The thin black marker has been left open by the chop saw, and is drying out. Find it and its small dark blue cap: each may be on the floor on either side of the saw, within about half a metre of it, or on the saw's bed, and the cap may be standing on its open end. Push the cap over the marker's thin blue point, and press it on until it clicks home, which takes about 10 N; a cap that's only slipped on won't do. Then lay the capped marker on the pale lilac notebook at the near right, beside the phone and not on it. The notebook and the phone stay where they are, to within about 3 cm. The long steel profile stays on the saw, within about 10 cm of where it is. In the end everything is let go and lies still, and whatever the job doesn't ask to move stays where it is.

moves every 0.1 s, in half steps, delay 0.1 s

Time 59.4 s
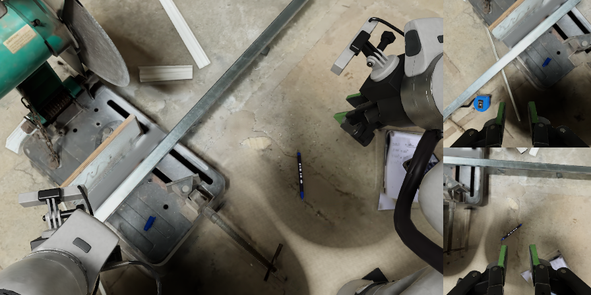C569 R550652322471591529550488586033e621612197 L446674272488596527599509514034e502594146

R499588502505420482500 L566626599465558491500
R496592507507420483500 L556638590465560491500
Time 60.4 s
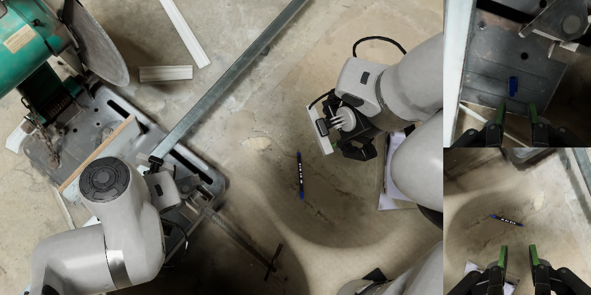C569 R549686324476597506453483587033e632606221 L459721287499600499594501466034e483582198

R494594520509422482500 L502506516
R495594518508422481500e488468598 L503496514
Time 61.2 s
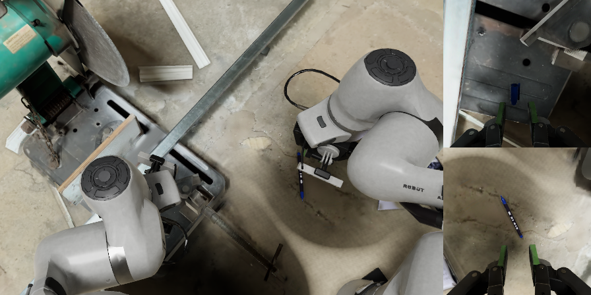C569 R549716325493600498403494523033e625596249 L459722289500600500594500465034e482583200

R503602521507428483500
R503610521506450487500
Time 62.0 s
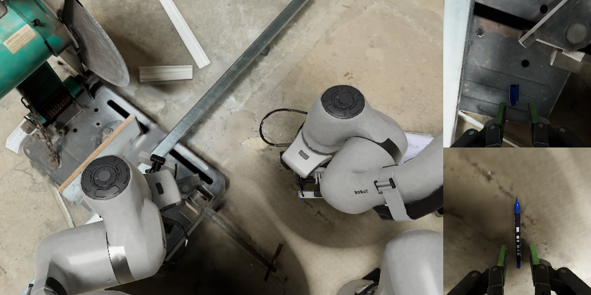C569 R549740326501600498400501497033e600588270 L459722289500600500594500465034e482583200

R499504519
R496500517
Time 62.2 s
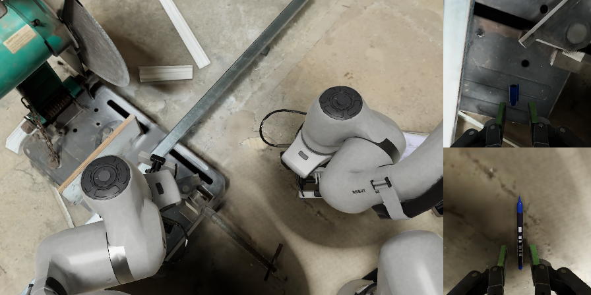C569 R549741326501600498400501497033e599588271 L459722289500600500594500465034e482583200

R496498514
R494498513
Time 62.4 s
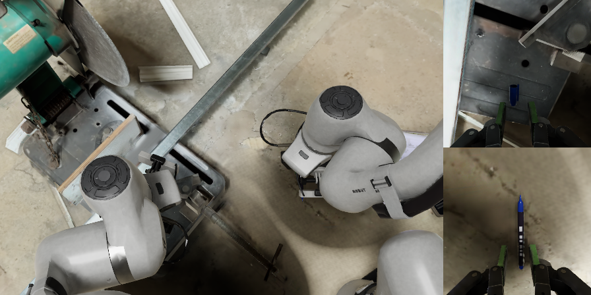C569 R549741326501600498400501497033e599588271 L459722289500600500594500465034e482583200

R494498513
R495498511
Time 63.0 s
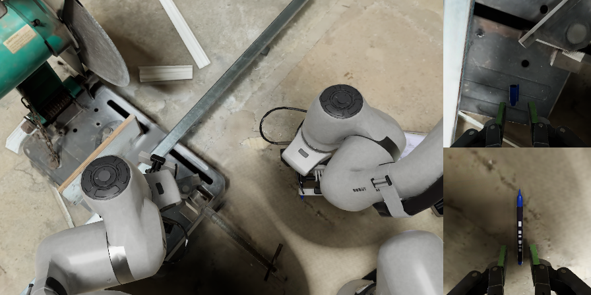C569 R549741328501600500400501497033e599589272 L459722289500600500594500465034e482583200

hold
hold
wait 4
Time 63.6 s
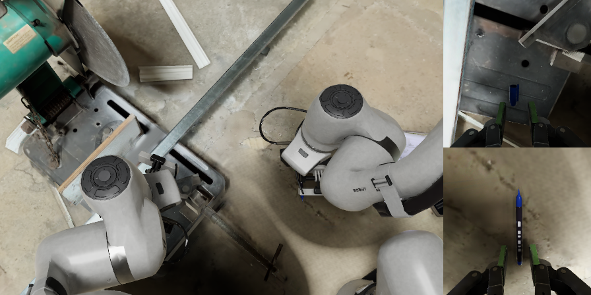C569 R549740328500600500400500497033e599589272 L459722289500600500594500465034e482583200

hold
hold
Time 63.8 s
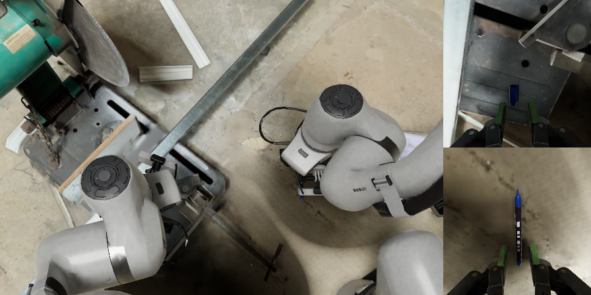C569 R549740328500600500400500497033e599589272 L459722289500600500594500465034e482583201

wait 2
R499506497 L498504503500502500500
R498512496 L495510504500506500500
R496514495 L495512504500506500500
R494516494500502500500 L495516504500508500500
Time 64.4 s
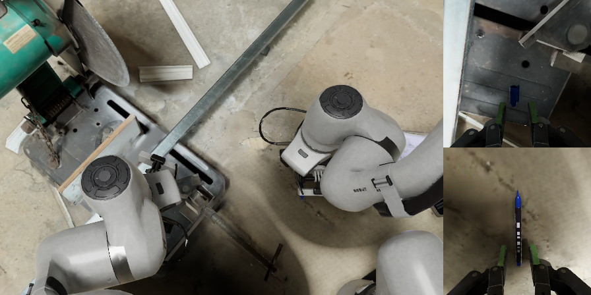C569 R548742327500600499400500497033e599589273 L459723289500600500593500464034e482583201

R493518496 L492518504500510500500
R497516498 L492514504500510500500
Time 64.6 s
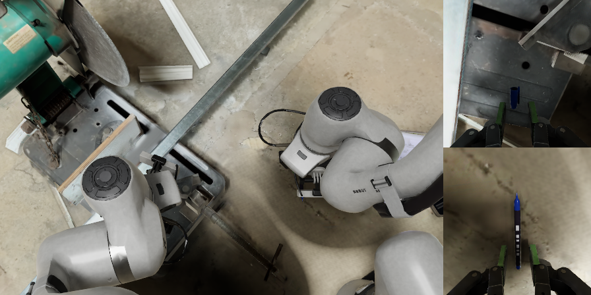C569 R548742327500600499400500497033e599589274 L459724290500600500593500463034e482583202

R497518501 L493516503500508500500
R498518503 L493516503500506500500
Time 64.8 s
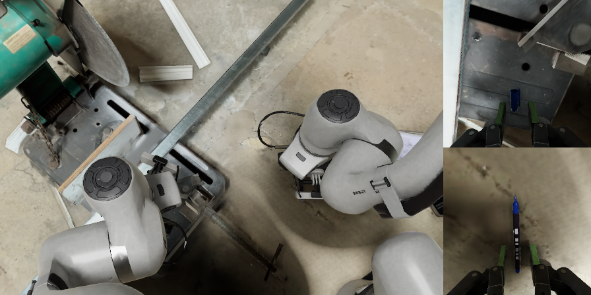C569 R548744326500600499400500497033e598590275 L459725290500600500592500461034e481583204

R498514506 L493514500
R497514508 L493516500
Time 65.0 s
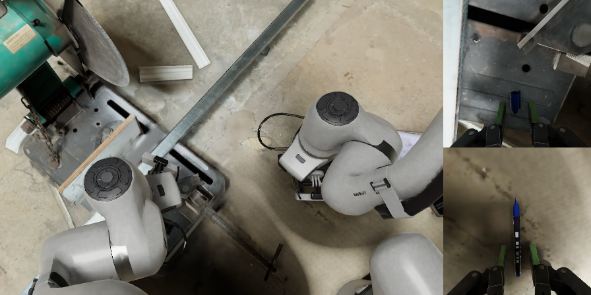C569 R548745326500600499400500497033e598590276 L459726290500600500592500460034e481584204

R496516509e509514526 L493516500
R496514509e512514525 L493516500
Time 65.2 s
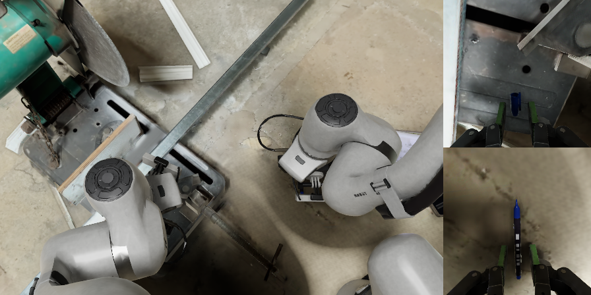C569 R549746326501600499400501497033e598591277 L459727290500600500592500460034e481584205

R493514510 L494516498
R493514510 L494514498
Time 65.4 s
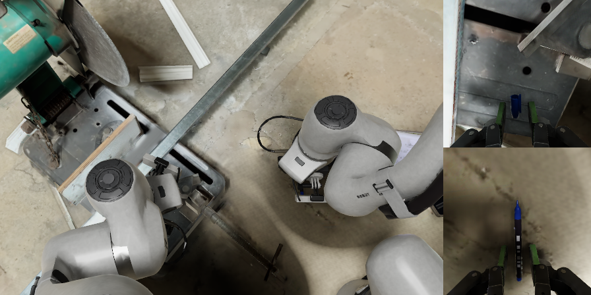C569 R548747325501600499400501497033e599592279 L459728290500600500592500460034e481584207

R493514510 L494514498
R493512510 L494514498
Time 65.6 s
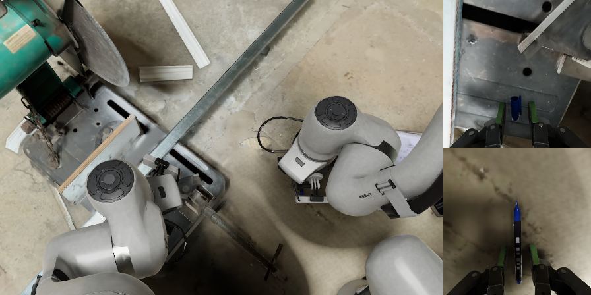C569 R548748325500600499400500497033e600592280 L459729290500600500592500460034e480584207

R495512511 L494516498
R500500500 L500500500500500500500
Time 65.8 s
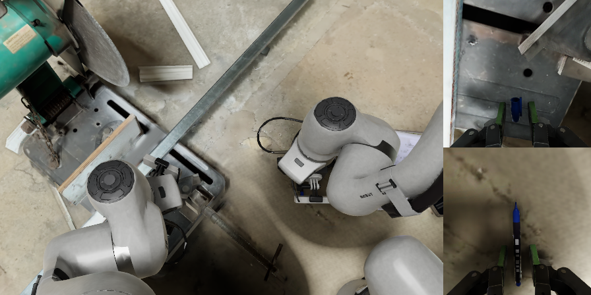C569 R548748325500600499400500497033e600593280 L459729290499600501592501460034e480584207

R500500500
hold
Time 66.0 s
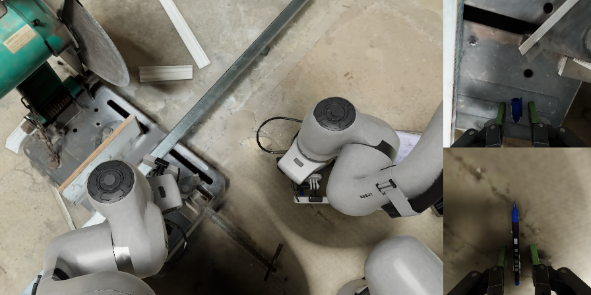C569 R548748325500600499400500497033e600593280 L459729291499600501592501460034e480584207

hold
L500504500
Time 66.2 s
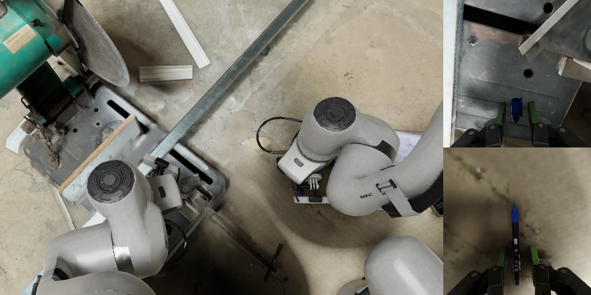C569 R548748325500600499400500498033e600593280 L459729291499600501592501460034e480584207

L500506500
L500510500
L500514500
L500520500
L500500500
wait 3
R500498500500500500466 L500500500500500500466
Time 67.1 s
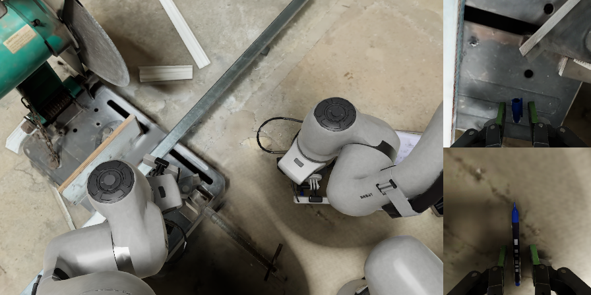C569 R548748325500600499400500498031e600593280 L459729291499600501592501460033e480584207

R500496500500500500466 L500498500500500500466
R502496501500500500470 L501498498500500500469
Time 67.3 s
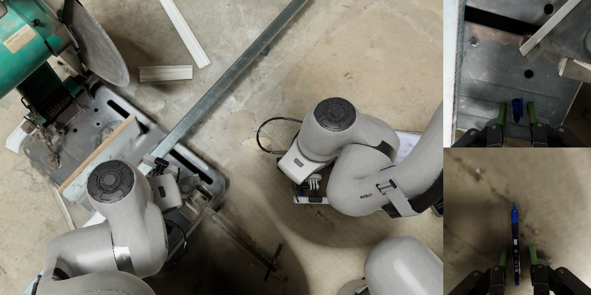C569 R548748326500600500400500498015e600593280 L459729291499600501592501460016e480584207

R501494498500500500480 L501500496500500500480
R504492498498500499490 L501500496500500500488
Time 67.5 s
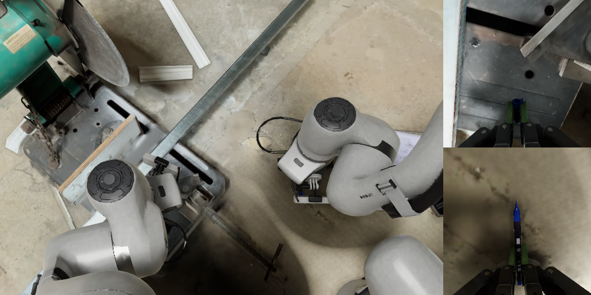C569 R547748325500600500400500497007e600593280 L459729291499600501592501460012e480584207

R504492498498500499492 L501500496500500500488
R506484499498500499492 L501476496500500500488
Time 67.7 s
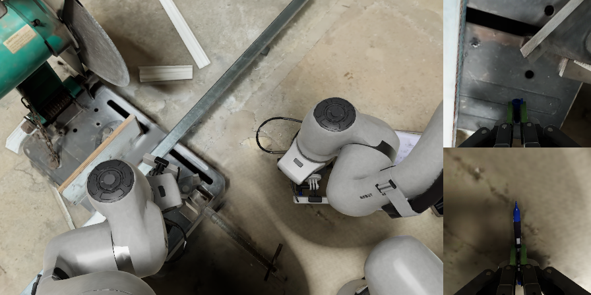C569 R547748326499600500400499497007e600593280 L459729291499600501592501460012e480584207

R507476497498500499492 L501454496
R508458498 L501428496502512508490
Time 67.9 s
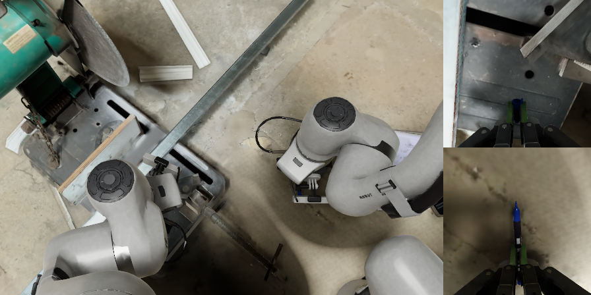C569 R546747326498600500400498498007e600592279 L459728291499600501592501460012e481584207

R514444497e519476428 L501408496504524519490
R519434493487508494492e552490433 L499398497508542532490
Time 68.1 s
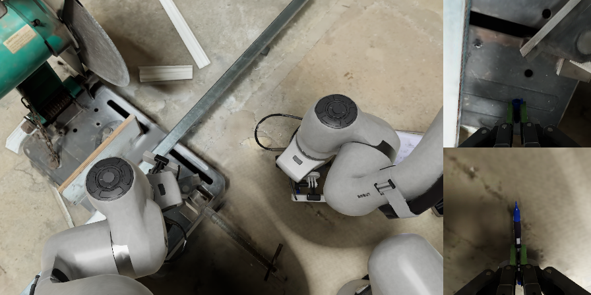C569 R546742326499600500400499499007e601590274 L459722293496600503588505454012e482583202

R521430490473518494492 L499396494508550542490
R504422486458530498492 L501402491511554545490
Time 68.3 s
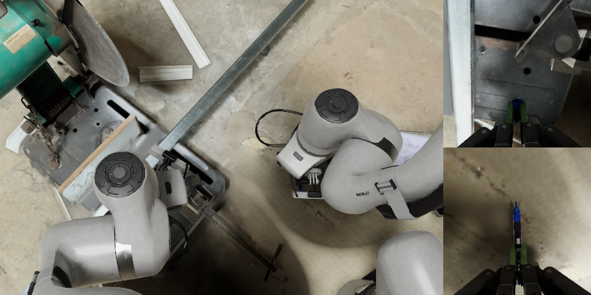C569 R548738325503600495400503505007e604590271 L460715295487599507580515442008e484582196

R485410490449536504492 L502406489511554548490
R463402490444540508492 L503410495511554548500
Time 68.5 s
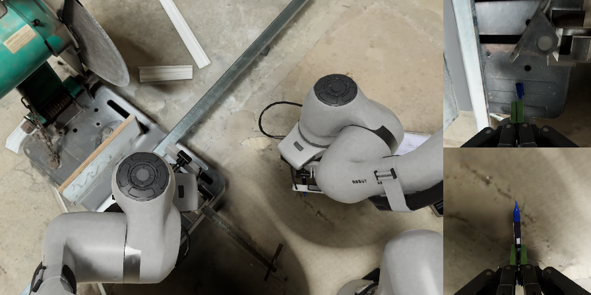C569 R548734325503599487401505512007e607591270 L461710295480597511571522434000e486582192

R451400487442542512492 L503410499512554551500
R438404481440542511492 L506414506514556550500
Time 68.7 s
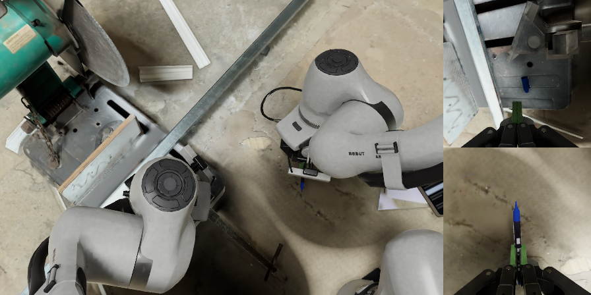C569 R547728325499597474403506523007e611593271 L462705296471594517558532425000e488581186

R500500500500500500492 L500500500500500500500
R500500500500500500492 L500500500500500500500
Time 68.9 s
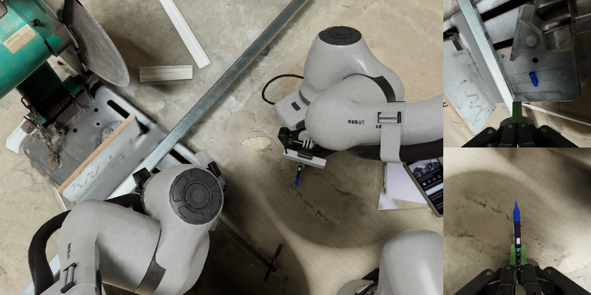C569 R544724326496594466405506530007e612594273 L463700297466591523548537421000e490582183

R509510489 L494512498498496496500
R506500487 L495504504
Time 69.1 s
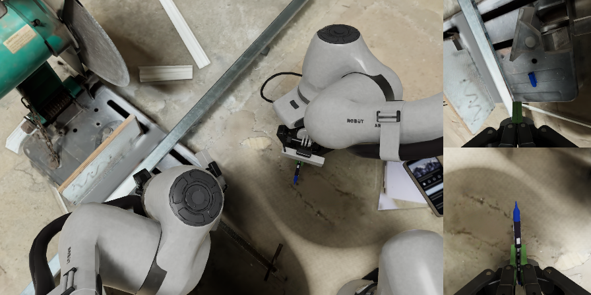C569 R544726325497595468404506528007e612594273 L463702297468592520552535422000e490582183

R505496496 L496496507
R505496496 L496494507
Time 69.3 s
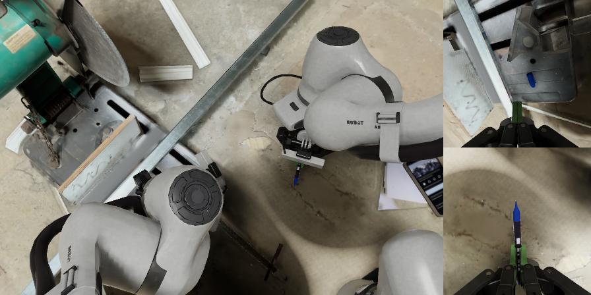C569 R544726325497595468404506528007e612594273 L463702296468593520552535422000e490582184

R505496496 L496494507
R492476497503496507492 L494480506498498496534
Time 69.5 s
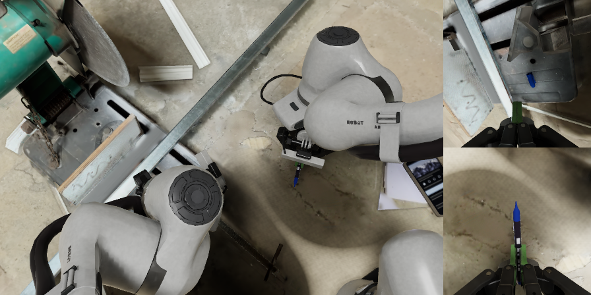C569 R544725325497595468404506528007e612594273 L463702297468592520552535422002e489582184

R481456499507492514492 L492466504496492492534
R458418501514482529492 L483500496490482479531
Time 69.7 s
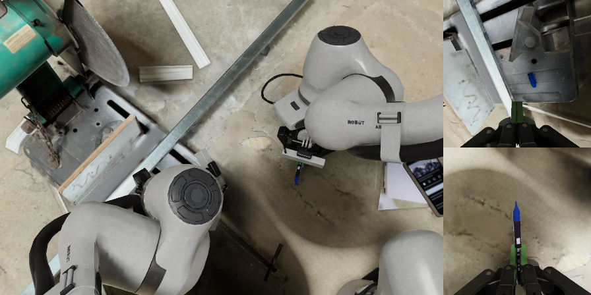C569 R543723326496596471404504527007e613594271 L462700297469593519554534423018e489582183

R440388501520474542492 L477538487485472468521
R423360500525468553492 L476578482482466462511
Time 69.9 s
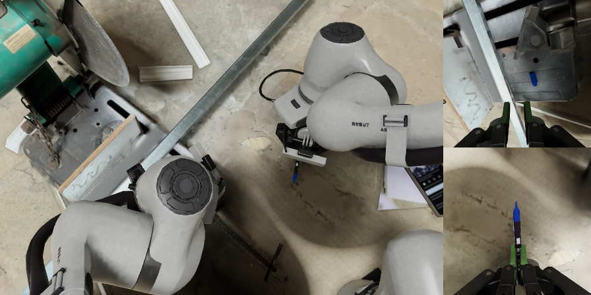C569 R540718327492596474403498523007e617594268 L461701297474595517559530425033e488581185

R416342500529464560492 L475604483479464460500
R418340496528462562492 L482604491479468462500
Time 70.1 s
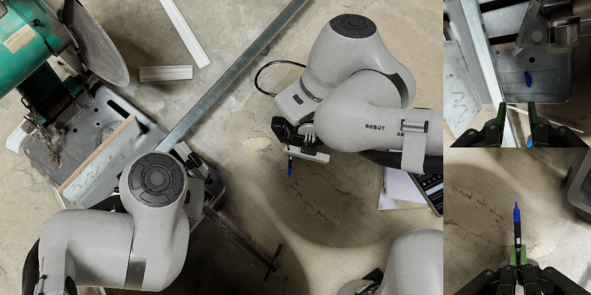C569 R534708329482596481402485515007e624597263 L459707294482598510569520430034e486582189

R422342494529462560492 L490594501482472466500
R433362489525464553492 L497570508488478475500
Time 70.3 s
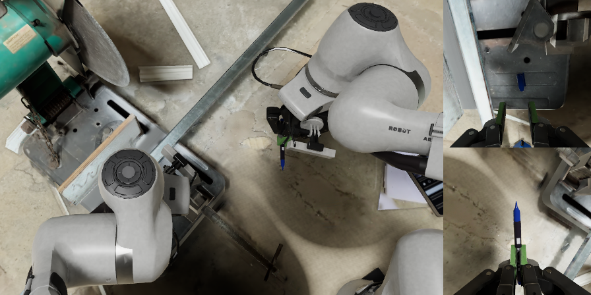C569 R527694330467594487406467503007e634604259 L457716293492600503577508436034e483582198

R442380486522468546492 L502550511492484480500
R458412484517474535492 L505528511496492488500
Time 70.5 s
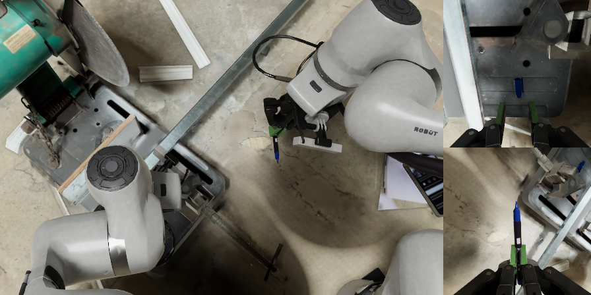C569 R522686330458590490410457495007e639609258 L457720293496600501579503439034e482583202

R470436487512480525492 L503512509498496492500
R482462488509486516492 L503502507
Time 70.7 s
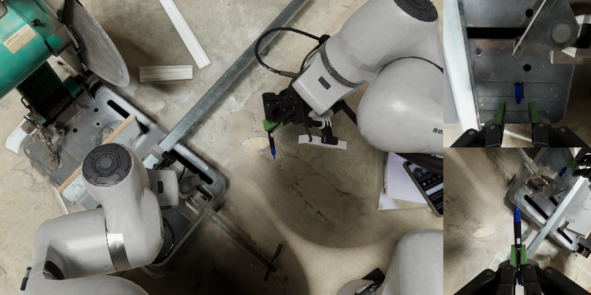C569 R521682330454588490412453491007e641612258 L457721294498600500580502440034e481583204

R487478487506490509492 L502498504
R492488487504492505492
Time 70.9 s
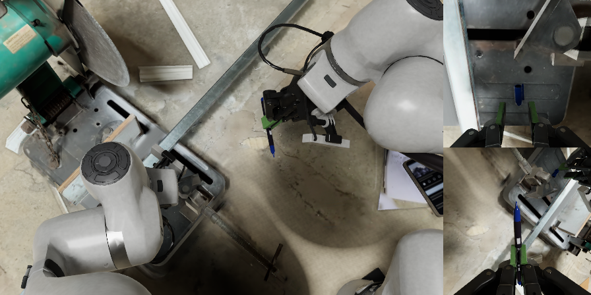C569 R520680330452587491413451490007e643613258 L457721294498600500580502440034e481584204

R492492487503492502492
R493494488503492502492
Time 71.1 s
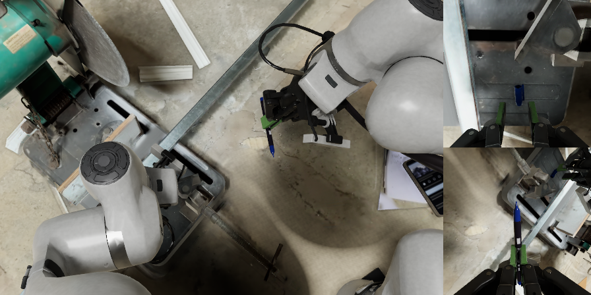C569 R520680330452587491414451490007e643614258 L457721294499600500580501440034e481584204

R492494490503494502492
R494494491503494502492
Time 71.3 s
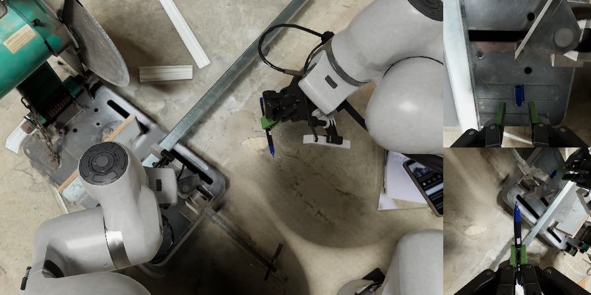C569 R520680329451587491414451488007e643614258 L458721295499600501580501440034e481584204

R497496493
R498498496
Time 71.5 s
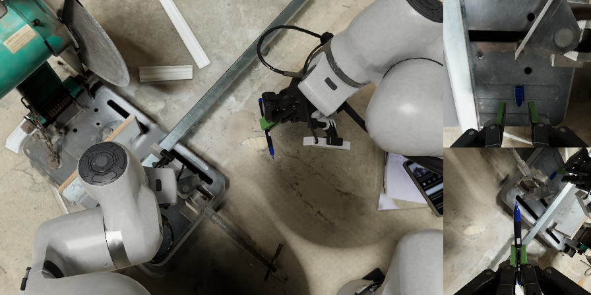C569 R520679329451587491414450486007e643614258 L458721295499600501580501440034e481584204

hold
hold
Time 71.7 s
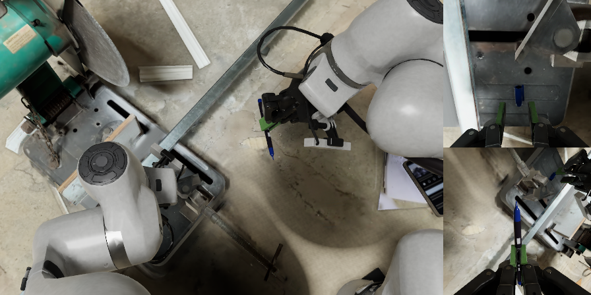C569 R519679328451587491415450486007e644615258 L458721295499600501580501440034e481584204

hold
hold
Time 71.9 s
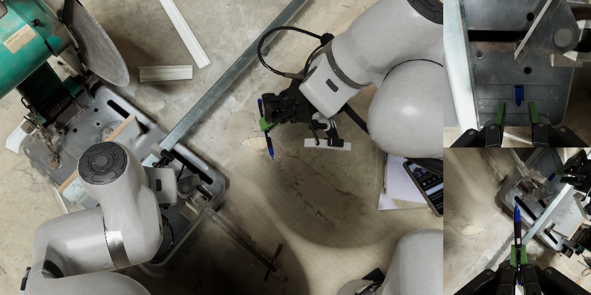C569 R519679328451586491415450486007e644615258 L458721294499600500580501440034e481584204

hold
L499506502
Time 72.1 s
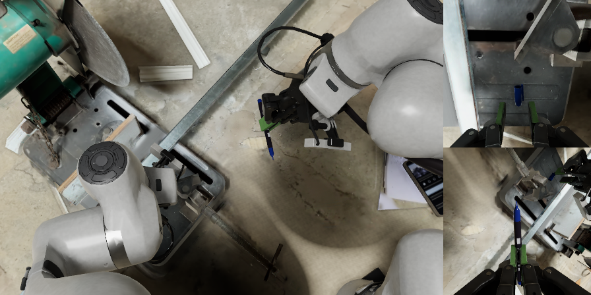C569 R519679328451586491415450486007e644615258 L458721294499600500580501440034e481584204

L499512502
L499514502500502500500
L498518503
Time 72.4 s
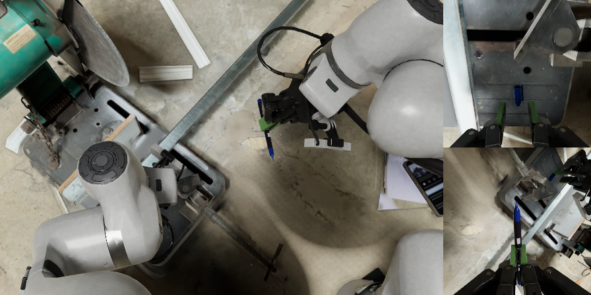C569 R519679328451586491415450486007e644615258 L458722294499600499580500440034e481584205

L497520505
L496518507502502501500
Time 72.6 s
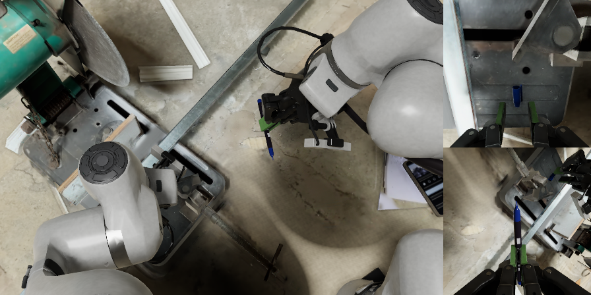C569 R519679328451586491415450486007e644615258 L458723294500600498580499440034e481584206

L497518508
L496520509
